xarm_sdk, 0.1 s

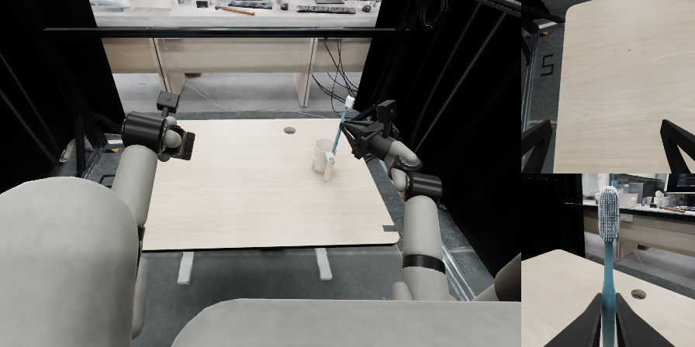R 636 -163 228, 77 64 0, 64 -77 0, 11. L 584 302 203, 72 18 -67, 1 -97 -26, 89. Base. Camera 63 61 627, 70 0 -72, 1 -100 1
right.set_servo_cartesian([635.5, -162.8, 227.9, 44.0, -89.8, 175.5])
right.set_gripper_position(106)
left.set_servo_cartesian([583.6, 301.6, 203.1, -159.0, -44.0, -14.6])
left.set_gripper_position(845)
base.move(0.0, 0.0, 0.0)

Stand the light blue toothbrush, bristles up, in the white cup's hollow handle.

right.set_servo_cartesian([635.5, -163.0, 222.3, 8.6, -90.0, 210.9])
right.set_gripper_position(0)
